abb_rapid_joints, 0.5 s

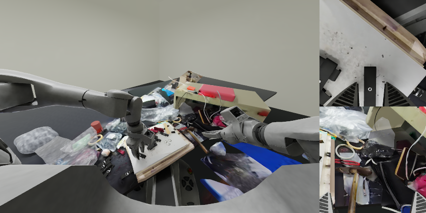R joints -138 -61 65 -166 113 -63 -55, 119 -272 222, 77 0 -64, 30 -88 35, 119. L joints -9 56 110 -147 -12 65 -63, 71 140 65, -1 0 -100, -92 40 1, 38. Base. Camera -241 24 573, 86 0 -51, 0 -100 0
T_ROB_R: MoveAbsJ [-138.0,-60.8,64.9,-166.3,113.2,-63.4,-55.0], vmax, fine, tool0;
T_ROB_R: g_MoveTo 119.1;
T_ROB_L: MoveAbsJ [-9.3,56.2,109.7,-146.5,-11.9,65.4,-63.4], vmax, fine, tool0;
T_ROB_L: g_MoveTo 38.1;
Set_base [0.0,0.0,0.0];

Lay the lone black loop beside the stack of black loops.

T_ROB_L: MoveAbsJ [-9.1,56.0,109.5,-146.3,-11.9,65.5,-63.5], vmax, fine, tool0;
T_ROB_L: g_MoveTo 11.2;
